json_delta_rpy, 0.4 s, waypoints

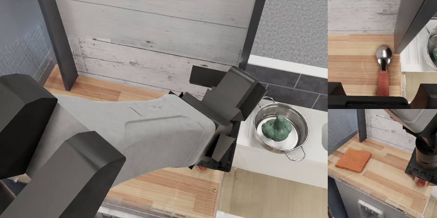R 291 -122 19, 53 1 -85, 0 -100 -1, 42. Camera -12 -128 603, 55 14 -82, 25 -97 0

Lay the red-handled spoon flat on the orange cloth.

{"arm": {"position": {"x": 2.3, "y": -1.9, "z": -4.1}, "rotation": {"roll": -0.1, "pitch": -0.1, "yaw": 0.0}}}
